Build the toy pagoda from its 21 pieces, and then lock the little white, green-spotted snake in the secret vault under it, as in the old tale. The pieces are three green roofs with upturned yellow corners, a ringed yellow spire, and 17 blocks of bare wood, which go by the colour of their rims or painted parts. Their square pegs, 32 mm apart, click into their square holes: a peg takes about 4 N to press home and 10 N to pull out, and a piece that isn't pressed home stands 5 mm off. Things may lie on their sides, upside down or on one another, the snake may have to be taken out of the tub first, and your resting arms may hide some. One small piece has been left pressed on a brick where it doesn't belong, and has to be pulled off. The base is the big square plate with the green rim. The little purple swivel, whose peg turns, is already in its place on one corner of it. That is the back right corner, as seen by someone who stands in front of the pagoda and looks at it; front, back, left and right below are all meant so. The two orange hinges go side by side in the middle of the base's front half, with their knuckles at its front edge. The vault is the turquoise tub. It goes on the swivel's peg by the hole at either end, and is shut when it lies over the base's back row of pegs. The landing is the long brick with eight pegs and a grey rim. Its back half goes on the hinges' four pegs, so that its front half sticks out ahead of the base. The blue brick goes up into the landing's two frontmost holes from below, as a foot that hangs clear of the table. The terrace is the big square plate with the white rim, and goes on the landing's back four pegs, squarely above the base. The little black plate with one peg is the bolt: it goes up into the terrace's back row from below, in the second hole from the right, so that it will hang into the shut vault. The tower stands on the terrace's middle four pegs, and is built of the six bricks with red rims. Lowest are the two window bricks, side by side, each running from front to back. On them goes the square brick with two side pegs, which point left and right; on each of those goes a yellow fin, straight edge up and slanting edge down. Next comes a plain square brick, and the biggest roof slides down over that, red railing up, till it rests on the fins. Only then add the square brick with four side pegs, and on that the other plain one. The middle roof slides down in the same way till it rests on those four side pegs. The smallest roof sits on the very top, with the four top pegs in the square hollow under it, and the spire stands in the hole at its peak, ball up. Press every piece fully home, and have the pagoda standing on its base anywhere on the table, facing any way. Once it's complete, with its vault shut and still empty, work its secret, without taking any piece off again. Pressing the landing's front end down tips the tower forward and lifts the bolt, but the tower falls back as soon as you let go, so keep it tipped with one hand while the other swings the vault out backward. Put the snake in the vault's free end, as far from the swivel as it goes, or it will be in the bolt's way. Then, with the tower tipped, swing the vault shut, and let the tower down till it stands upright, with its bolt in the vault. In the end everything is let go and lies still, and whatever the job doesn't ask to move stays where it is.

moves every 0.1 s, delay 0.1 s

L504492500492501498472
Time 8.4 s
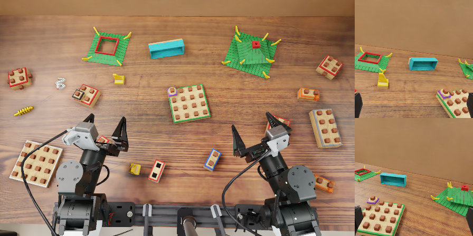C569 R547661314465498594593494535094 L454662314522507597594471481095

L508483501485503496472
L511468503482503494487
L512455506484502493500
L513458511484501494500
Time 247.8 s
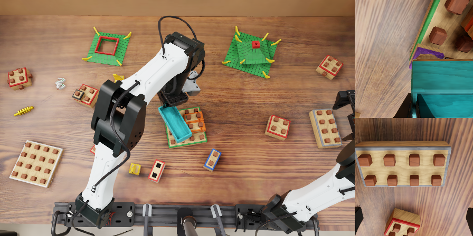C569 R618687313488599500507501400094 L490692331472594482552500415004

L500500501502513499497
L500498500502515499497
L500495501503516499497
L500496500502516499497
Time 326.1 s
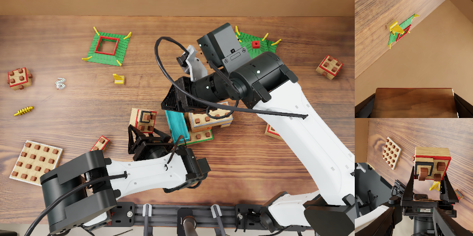C569 R492642309428569503567570525033 L470670308453525584427436478063

R496526503493502495500 L501498500
R498524503493503495500 L501498500
R499522503494502495500 L502499501
R500522503494502495500 L502499501
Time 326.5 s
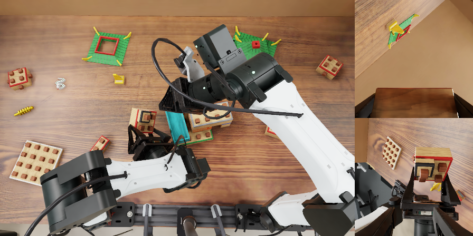C569 R491643309428569502567570524033 L470670308453525584427435478063

R500521503495502496500 L502499501
R500521503495502496500 L501499501
R500521503495502496500 L501499500
R500521503495502496500 L501499500
R500520503495502496500 L501499500
R501520503495502495500 L501499500
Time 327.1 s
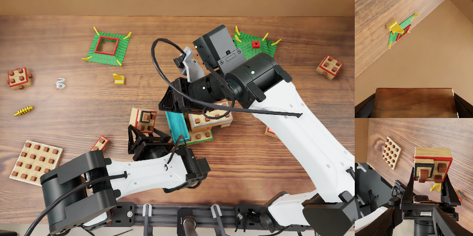C569 R490643309428569502567570524033 L470669308453525584427435478063

R501520503495502495500
R500520503495502496500
R500520503495502496500
R501520503495502496500
R501520503495502495500
R501520503495502496500
R500520503495502496500
R501520503495502495500
R501520503495502495500
R500520503495502496500
R500520503495502496500
R501520503495502495500
R500520503495502495500
R500520503495502496500
R501520503495502496500
R501520503495502495500
R501520503495502495500
R501520503495502496500
R500520503495502496500
R501520503495502495500
R501520503495502496500
R500520503495502496500
R500520503495502495500
R501520503495502495500
R501520503495502496500
R500520503495502496500
R501520503495502496500
R501520503495502495500
R501520503495502496500
R500520503495502496500
R500520503495502495500
R501520503495502495500
R501520503495502496500
R500520503495502496500
R501520503495502495500
R501520503495502495500
R501520503495502496500
R500520503495502496500
R501520503495502495500
R501520503495502495500
R493527502494501496500
R485535502494500497500
R479542501493500496500
R481545500492500495500
R484541500492501495500
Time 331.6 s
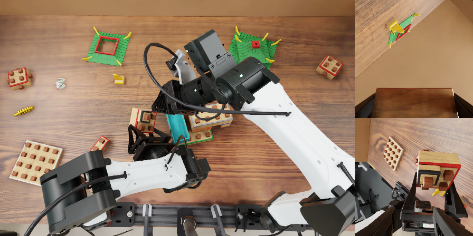C569 R485647310426568501565571526033 L470669308453525585427436478063

R489537500493502495500
R491535500494503495500
R493533500494503494500
R495533501494503494500
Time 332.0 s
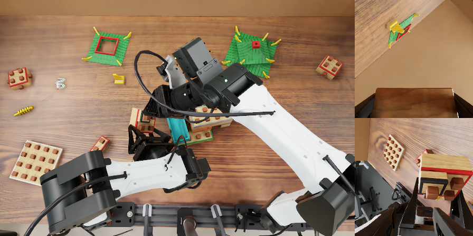C569 R480652309426567499564572527033 L470669308453525585427436478063

R497531502494503494500
R497531502494503493500
R496531502495503494500
R496531502495503494500
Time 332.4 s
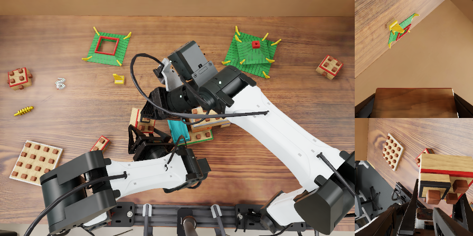C569 R478654309426567498564572526033 L470669308453525585427436478063

R498530502495503494500
R500529502495503494500
R501527502495503494500
R502526502495503494500
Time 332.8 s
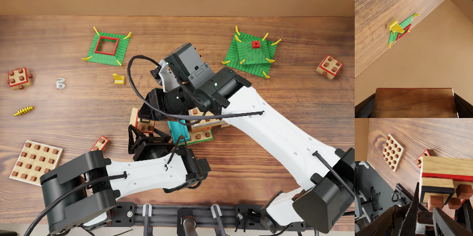C569 R477655309426567498564572526033 L470669308453525585427436478063

R502526502496503494500
R502526502496503494500
R502525502495503494500
R503524502495503494500
R503524502496503494500
